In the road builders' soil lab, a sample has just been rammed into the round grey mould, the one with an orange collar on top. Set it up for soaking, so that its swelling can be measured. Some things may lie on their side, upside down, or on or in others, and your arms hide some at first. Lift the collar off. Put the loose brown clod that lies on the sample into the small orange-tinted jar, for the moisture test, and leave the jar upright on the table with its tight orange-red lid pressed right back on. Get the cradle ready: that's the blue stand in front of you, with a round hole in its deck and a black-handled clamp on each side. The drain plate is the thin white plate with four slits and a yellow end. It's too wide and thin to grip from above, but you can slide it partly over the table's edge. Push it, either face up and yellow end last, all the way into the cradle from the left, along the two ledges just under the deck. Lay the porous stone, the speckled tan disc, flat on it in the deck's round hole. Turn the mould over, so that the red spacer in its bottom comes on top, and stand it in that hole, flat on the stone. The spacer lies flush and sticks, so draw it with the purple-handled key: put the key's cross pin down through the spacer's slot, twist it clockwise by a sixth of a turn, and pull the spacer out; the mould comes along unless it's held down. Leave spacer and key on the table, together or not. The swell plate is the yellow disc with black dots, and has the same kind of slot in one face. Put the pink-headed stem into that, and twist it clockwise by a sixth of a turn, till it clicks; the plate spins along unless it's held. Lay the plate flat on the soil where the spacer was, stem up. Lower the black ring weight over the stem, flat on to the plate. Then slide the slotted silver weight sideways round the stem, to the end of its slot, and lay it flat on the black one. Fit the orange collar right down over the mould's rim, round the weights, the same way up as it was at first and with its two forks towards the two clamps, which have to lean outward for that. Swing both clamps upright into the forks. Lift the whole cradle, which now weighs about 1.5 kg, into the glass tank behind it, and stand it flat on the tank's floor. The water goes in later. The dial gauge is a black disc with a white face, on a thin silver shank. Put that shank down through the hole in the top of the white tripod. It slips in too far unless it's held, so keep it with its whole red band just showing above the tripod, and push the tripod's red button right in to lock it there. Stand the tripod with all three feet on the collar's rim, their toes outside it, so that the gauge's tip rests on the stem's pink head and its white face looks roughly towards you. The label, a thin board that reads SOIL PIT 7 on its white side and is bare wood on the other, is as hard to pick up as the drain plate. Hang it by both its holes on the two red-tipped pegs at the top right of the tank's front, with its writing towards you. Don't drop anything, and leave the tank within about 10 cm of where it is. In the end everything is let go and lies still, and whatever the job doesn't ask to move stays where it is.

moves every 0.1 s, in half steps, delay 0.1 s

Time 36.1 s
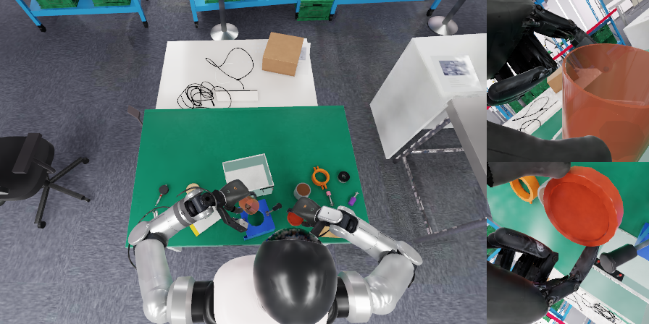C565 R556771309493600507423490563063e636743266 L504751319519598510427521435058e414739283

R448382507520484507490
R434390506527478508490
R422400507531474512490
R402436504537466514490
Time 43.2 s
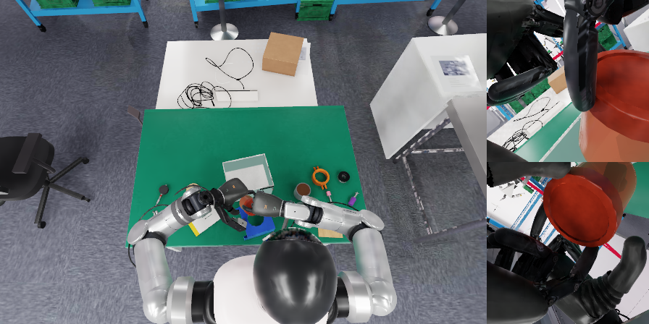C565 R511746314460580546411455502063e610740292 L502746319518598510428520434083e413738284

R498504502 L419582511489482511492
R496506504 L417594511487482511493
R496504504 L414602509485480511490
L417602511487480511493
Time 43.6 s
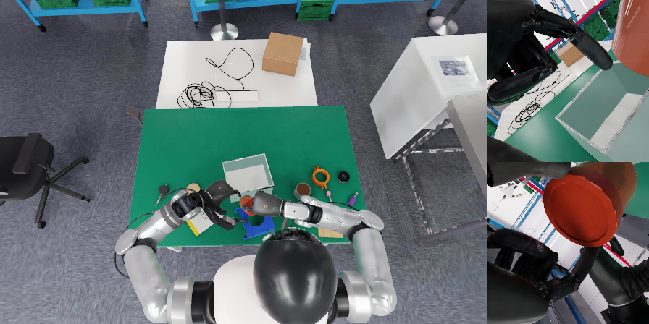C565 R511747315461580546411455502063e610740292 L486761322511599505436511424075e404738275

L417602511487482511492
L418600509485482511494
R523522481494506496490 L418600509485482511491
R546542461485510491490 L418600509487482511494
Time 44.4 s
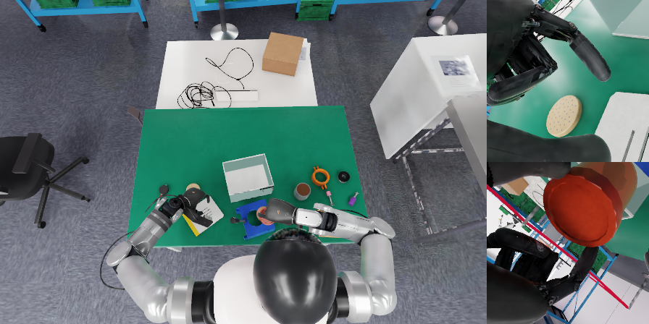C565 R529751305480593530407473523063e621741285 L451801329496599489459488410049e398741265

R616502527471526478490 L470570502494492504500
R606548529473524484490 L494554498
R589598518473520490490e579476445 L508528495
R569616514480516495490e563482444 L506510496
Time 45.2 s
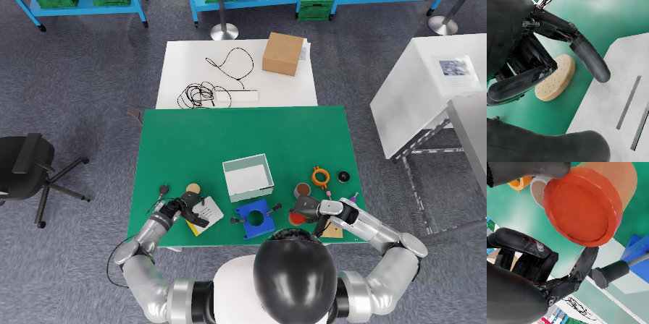C565 R561781311496600501413496549063e639737270 L445814330493599485464484408046e402745266

R522600495490504501490 L504500498
R510574493
R502550496
R502538496
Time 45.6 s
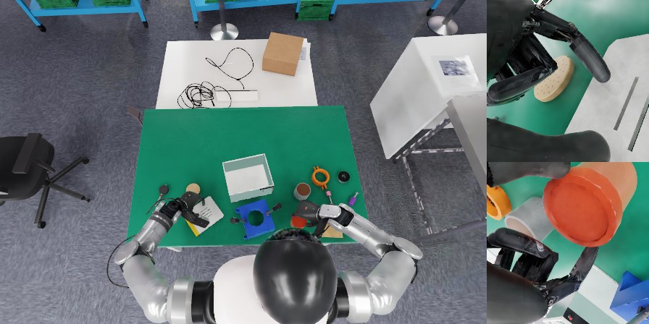C565 R566799311496600496414498551063e638741267 L445814329494599485464484408046e402745266

R494520500498502500536
R490508503498502500536
R492500503500500502528
R498500502500500500506
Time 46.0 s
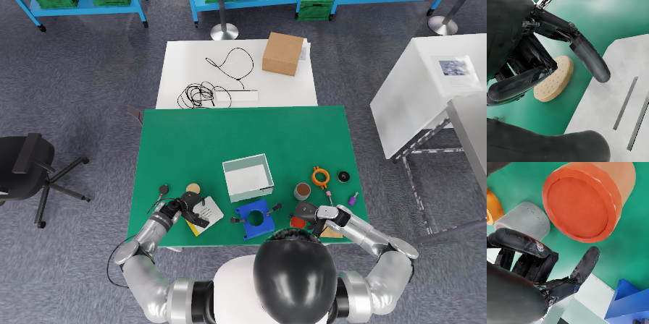C565 R564803311495600496414498551087e636743267 L445814329494599485464484408046e402745266

hold
hold
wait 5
R502478500 L500510500
R502458502 L500518500
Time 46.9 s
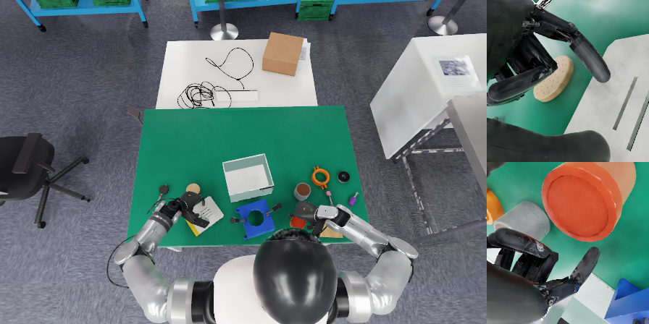C565 R564802311496600495414499551089e636743267 L445814329494599485464484408046e403745266

R504454506 L500518500
R504460506 L500512500
R502478502 L500510502
R502492502 L500512500
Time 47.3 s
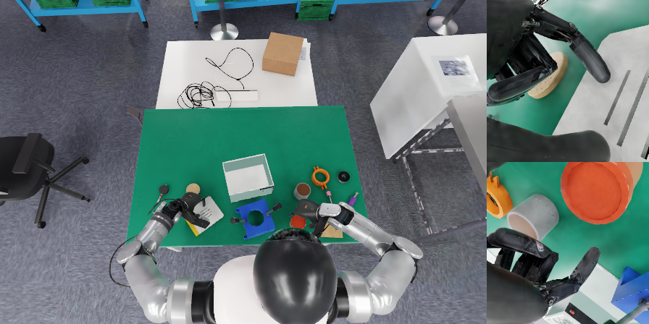C565 R565795311496600495414499551089e638741267 L445817329494599485464484408046e404746266

L499510480
L497510458
L496510442
L494510442
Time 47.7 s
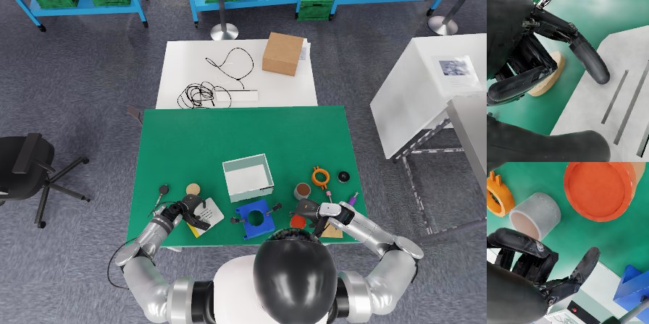C565 R565794312496600496414499552089e638740268 L446817326495599487464486408045e402746263

L494510442
L494510442
L494510440
L494510440
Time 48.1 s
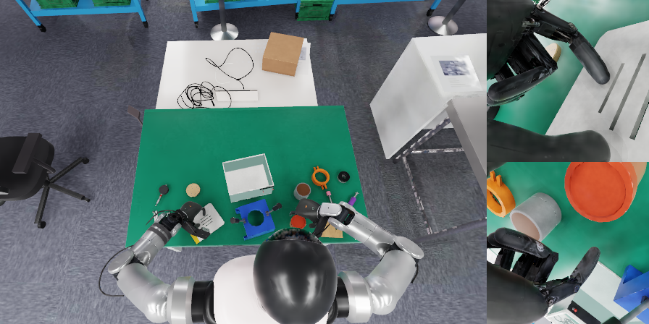C565 R565794312496600496414499552089e638740268 L446817316495599487464486408045e398745256

Re504492506 L494510440
Re505492508 L494510442
L494510440
L494510440
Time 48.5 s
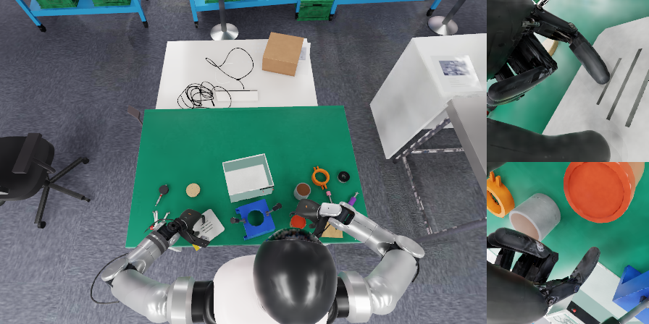C565 R565794311496600496414499551089e639739268 L446817307495599487464486408045e394744250

L495510446
L495510452
L496510466
L495510480
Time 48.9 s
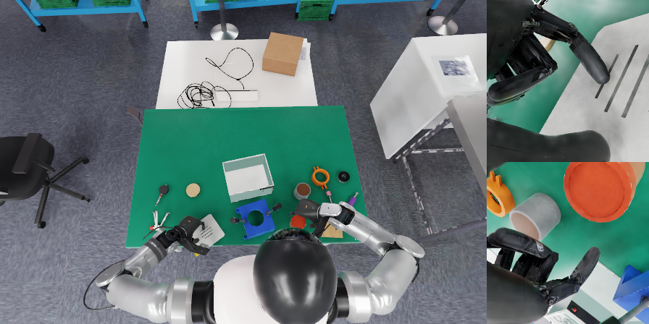C565 R565794311496600496414499551089e639739268 L446817299495599487464486408045e391742245

L495510486
L495510488
L495510488
L495510488
L495510488
L495510488
L495510488
L495510488
L495510488
L495510488
L495510488
L489486489494498502500
L485462489492496501500
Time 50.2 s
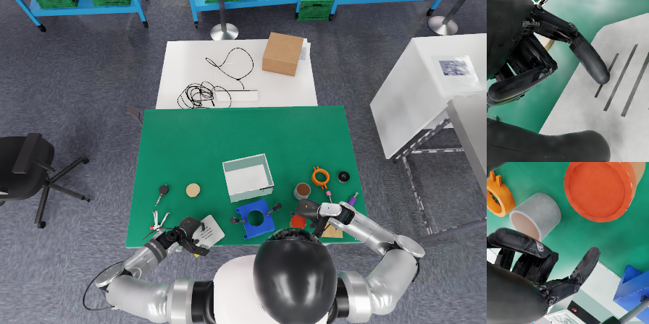C565 R565794311496600496414499551089e639739268 L446817298495599485464485408045e391741244

L454460501482480493500
L426474507469466488500
L420478499461458488500
L433472492461456488500
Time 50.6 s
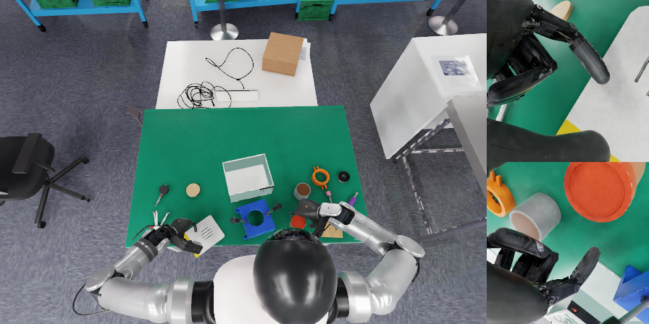C565 R565794311496600496414499551089e639739268 L437810297506594467478469407045e386735243

L445468485461456488500
L451468481459454491500
L461468478461452492500
L467468478464452494500
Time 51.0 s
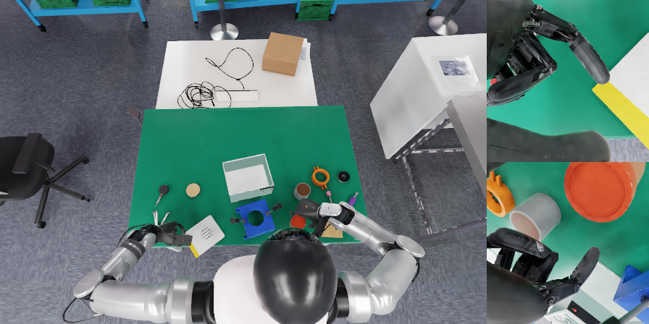C565 R565794311496600496414499551089e639739268 L428803293529579446504443418045e382729240

L474470474463452492495
L476472473466452494495
L482478471468450494500
L486482473468448494500
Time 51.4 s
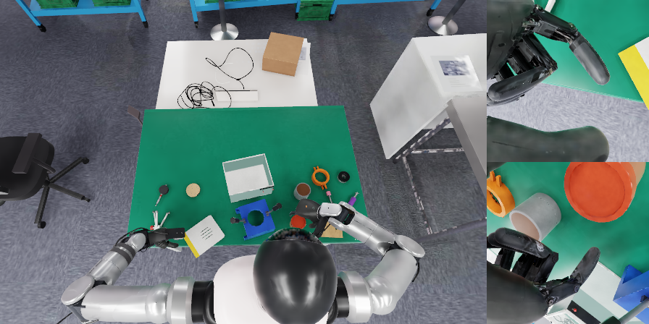C565 R565794311496600496414499551089e639739268 L423797288555561443526423442042e378721236

L492490470470448494500
L494494472474446494500
L500506472476446494500
L504514474477446491500
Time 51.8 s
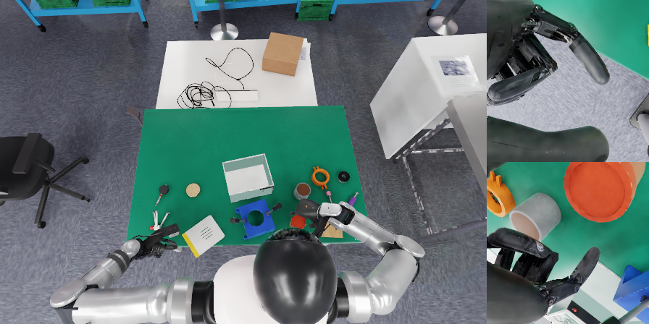C565 R565794311496600496414499551089e639739268 L423795284579546460538412473042e376714232

L513526479481444487500
L517536483485442487500
L525552486493440482495e516550473
L529564490497442480495e528570464
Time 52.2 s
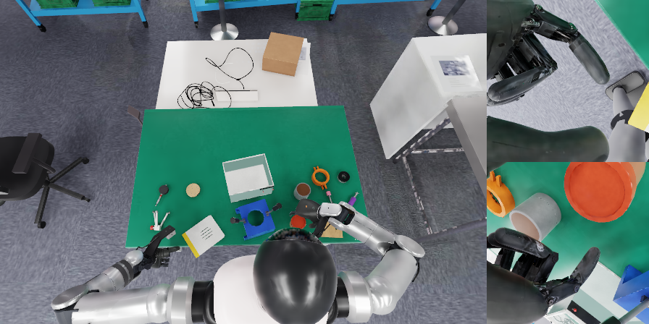C565 R565794311496600496414499551089e639739268 L425801281593535493535406499040e378716228

L530574500503448480500
L531578508509450479500
L524566504507464484500
L520548503505476488500
